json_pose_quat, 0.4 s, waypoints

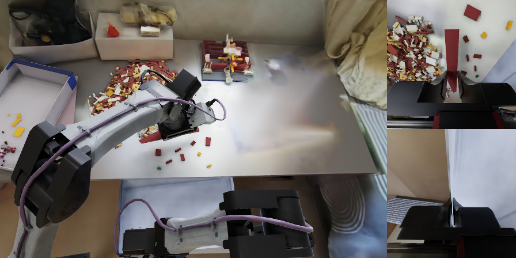R 6 -30 -74, -14 -1 -99, 98 -11 -13, 3. L 337 -34 64, 17 -29 -94, -98 -13 -14, 27. Camera 0 28 726, 45 -18 -88, -15 -98 12
{"right": {"position": [0.006, -0.030, -0.074], "rotation": [0.042, -0.743, -0.666, 0.054], "gripper": 0.003}, "left": {"position": [0.337, -0.034, 0.064], "rotation": [0.052, 0.733, -0.658, 0.164], "gripper": 0.027}}

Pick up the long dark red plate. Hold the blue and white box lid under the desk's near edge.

{"right": {"position": [0.017, -0.039, -0.069], "rotation": [0.043, -0.736, -0.674, 0.049], "gripper": 0.000}, "left": {"position": [0.349, -0.085, 0.050], "rotation": [0.035, 0.739, -0.646, 0.190], "gripper": 0.000}}
